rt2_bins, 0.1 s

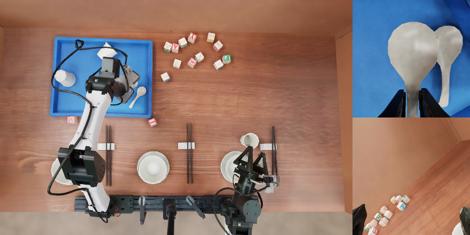R 234 -309 201, 94 -33 1, -25 -73 -63, 91. L 478 189 58, 15 -13 -98, -61 -79 1, 13. Camera 296 -4 940, 8 -3 -100, 2 -100 3

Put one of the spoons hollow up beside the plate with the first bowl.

0 128 128 128 128 128 128 0 128 128 129 128 128 128 255
